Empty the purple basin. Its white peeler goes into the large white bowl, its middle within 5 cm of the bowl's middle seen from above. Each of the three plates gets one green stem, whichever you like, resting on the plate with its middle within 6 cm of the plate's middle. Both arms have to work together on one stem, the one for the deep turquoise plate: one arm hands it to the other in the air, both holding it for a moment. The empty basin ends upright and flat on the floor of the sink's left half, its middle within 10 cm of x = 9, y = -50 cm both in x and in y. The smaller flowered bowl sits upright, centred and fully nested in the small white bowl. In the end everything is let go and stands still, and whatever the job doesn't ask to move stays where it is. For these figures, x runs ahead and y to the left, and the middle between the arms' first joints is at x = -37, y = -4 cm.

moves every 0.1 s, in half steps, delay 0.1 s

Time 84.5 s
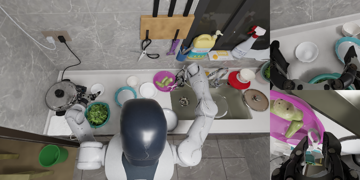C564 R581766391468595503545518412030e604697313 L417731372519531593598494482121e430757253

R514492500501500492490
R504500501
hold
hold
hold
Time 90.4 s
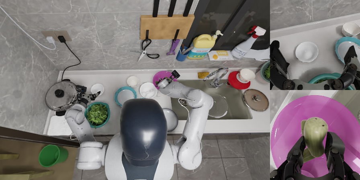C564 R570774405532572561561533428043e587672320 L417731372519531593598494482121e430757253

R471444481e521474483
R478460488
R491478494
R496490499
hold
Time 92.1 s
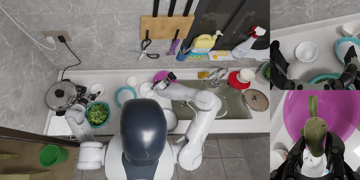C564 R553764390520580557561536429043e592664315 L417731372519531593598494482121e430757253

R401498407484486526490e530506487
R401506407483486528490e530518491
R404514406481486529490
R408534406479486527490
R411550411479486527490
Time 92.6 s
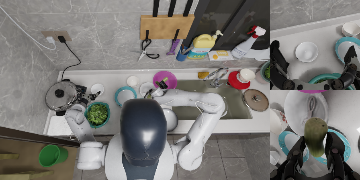C564 R528764366492589545560540431043e597665312 L417731372519531593598494482121e430757253

R420568416480486525490
R426576421482486523490
R454580446488492514490e494570523
R480582471493496505490e493568519
R495566491
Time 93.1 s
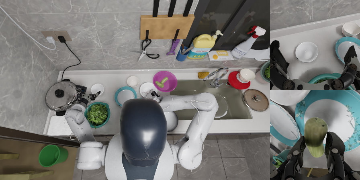C564 R511780349472591532560542432043e596677317 L417731372519531593598494482121e430757253

R499550494
R499526496
R501512496
R498504498
hold
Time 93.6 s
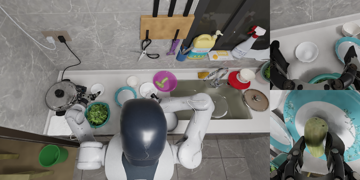C564 R511788348472591531559542431043e595683319 L417731372519531593598494482121e430757253

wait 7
R500498500498500500522
R502494500498500500522
R502464500500500500518
R500436502
R513410522505500497487
R530398539506502491487
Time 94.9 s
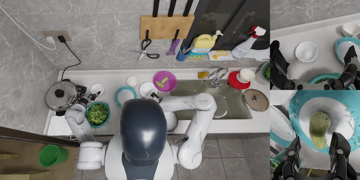C564 R511780348472592529560540431060e597679317 L417731372519531593598494482121e430757253

R550414567508504487492e529464472
R562436583510504487500e526480478
R576468595508506487500
R582486598508506485500
R587498599507506483500
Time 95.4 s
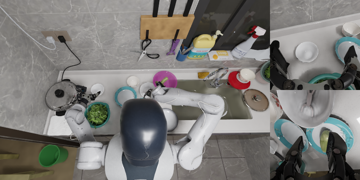C564 R526766366484592535564537432050e601671312 L417731372519531593598494482121e430757253

R586500597506506485500
R585500599506506485500
R586502595505504485500
R586502597507506483500
R586504595507506483500e460502524
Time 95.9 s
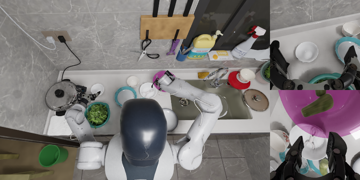C564 R547766392498591541566532432050e598672314 L417731372519531593598494482121e430757253

R572520580505504485500e455510527
R564532571505504485500
R541536545502502490500
R526528526501502494500
R512514512
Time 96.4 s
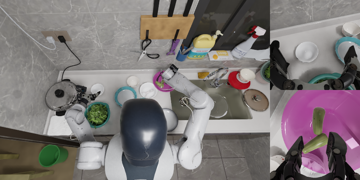C564 R563772409509589545567527431050e590676320 L417731372519531593598494482121e430757253

R504506503
hold
hold
R501532506500506500500
R502562514498512502500
R501576516496508501500
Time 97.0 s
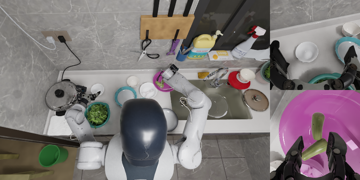C564 R564777412511589544565527429050e587680321 L417731372519531593598494482121e430757253

R502570523
R505554521
R506544515
R503524509500500500460
R500510500500500500460
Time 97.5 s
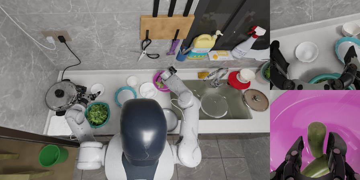C564 R565790416511590543563527428043e579693325 L417731372519531593598494482121e430757253

R500500500500500500464
R500500500500502500465
R499476494500502500465
R498452488
R495428481
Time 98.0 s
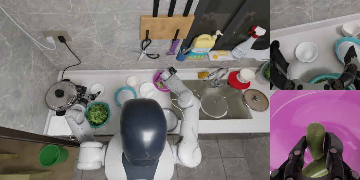C564 R565789415512590543563526427037e580691324 L417731372519531593598494482121e430757253

R496420473
R493420467
R494422463
R495438471
R497454481
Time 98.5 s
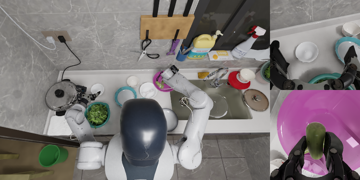C564 R563771407512590543563526427037e590677320 L417731372519531593598494482121e430757253

R499476492
R498490498e496484497
Re494488499
hold
hold
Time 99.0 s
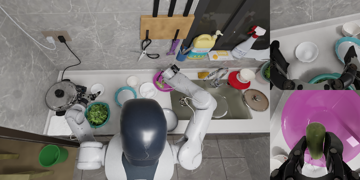C564 R563767405512590543563527427037e592672318 L417731372519531593598494482121e430757253

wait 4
R497500469496484501490
R496502437492468501490
R502502401488456500490
R501502381486446500490
R499502370486442500490
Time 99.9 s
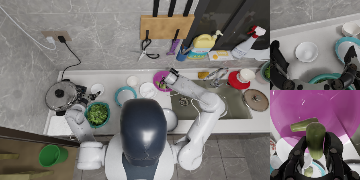C564 R562768389500592538581522445037e599666311 L417731372519531593598494482121e430757253

R499500368486442500490
R499500368484442499490
R499500370484442499490e552488439
R497500370486442500490e552498439
R492502371485442504490
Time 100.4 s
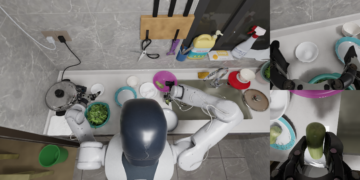C564 R562768353485597520599516495037e611658297 L417731372519531593598494482121e430757253

R494510373484442501490
R497518378484442499490
R496548396486444500490e514522498
R498576413486448500490e506540527
R495584442488470502490
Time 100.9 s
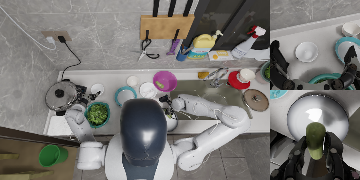C564 R563775324480598497587519545037e616659291 L417731372519531593598494482121e430757253

R497580471494488501490
R499562492
R499546494
R500524500
R502508502e504512501
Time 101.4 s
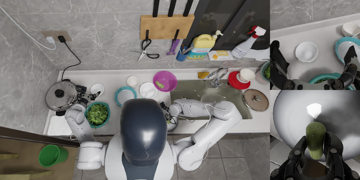C564 R563790318480597491582522553037e614667300 L417731372519531593598494482121e430757253

R499502504
hold
hold
hold
hold
R502496502500500500522
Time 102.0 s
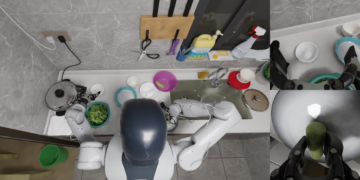C564 R563791318480598491582522553037e614668299 L417731372519531593598494482121e430757253

R502494502500500500522
R500464502500500500518
R500436500
R497404506508494503500
R498384510515488505500
